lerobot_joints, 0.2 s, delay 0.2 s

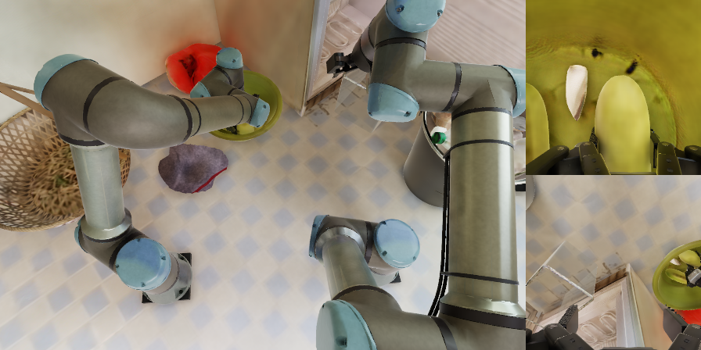R joints 77 -126 112 -104 -84 -11, 369 -233 425, 48 0 -88, 0 100 -1, 87. L joints 53 -65 106 -129 -91 -101, 525 79 28, -6 2 -100, -91 42 7, 48. Camera -184 16 991, 46 -2 -89, -8 -100 -2
{"right_j1.pos": 76.9, "right_j2.pos": -126.5, "right_j3.pos": 112.3, "right_j4.pos": -104.4, "right_j5.pos": -84.5, "right_j6.pos": -11.5, "right_grip.pos": 100, "left_j1.pos": 53.3, "left_j2.pos": -64.7, "left_j3.pos": 106.0, "left_j4.pos": -128.7, "left_j5.pos": -91.4, "left_j6.pos": -101.2, "left_grip.pos": 54}

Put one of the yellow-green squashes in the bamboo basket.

{"right_j1.pos": 76.9, "right_j2.pos": -126.5, "right_j3.pos": 112.3, "right_j4.pos": -104.4, "right_j5.pos": -84.5, "right_j6.pos": -11.5, "right_grip.pos": 100, "left_j1.pos": 53.3, "left_j2.pos": -65.6, "left_j3.pos": 105.5, "left_j4.pos": -127.3, "left_j5.pos": -91.4, "left_j6.pos": -101.1, "left_grip.pos": 9}
